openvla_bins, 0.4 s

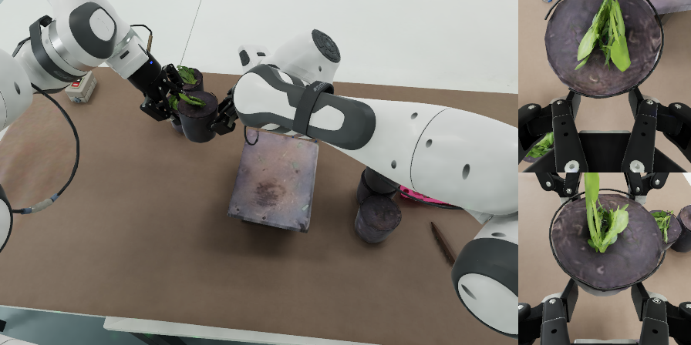R -103 -127 872, -63 25 73, 28 -81 52, 56. L -185 -143 888, 49 57 65, -25 81 -52, 56. Camera 864, -1 -55 -84

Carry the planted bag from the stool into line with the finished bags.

97 118 139 128 128 128 163 98 117 138 128 128 128 162
